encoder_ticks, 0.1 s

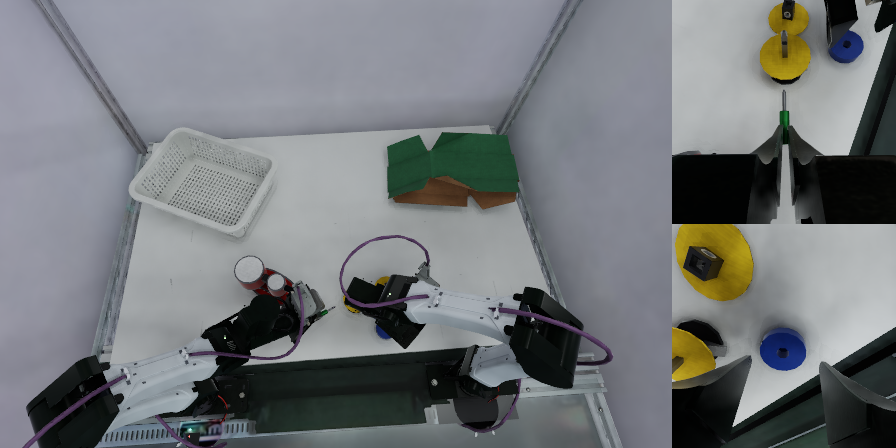R joints 59 84 49 -60 19 108, 131 -133 40, 22 -24 -95, -74 -68 0, 71. L joints -56 61 15 22 7 4, 157 38 79, 39 -82 -42, -91 -43 0, 9. Camera -85 13 959, 48 -3 -88, -6 -100 0
2723,3006,2606,1366,2266,3273,71,1406,2742,2220,2293,2132,2096,9

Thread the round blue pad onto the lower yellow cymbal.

2726,3034,2593,1405,2279,3254,72,1406,2742,2220,2293,2132,2096,0
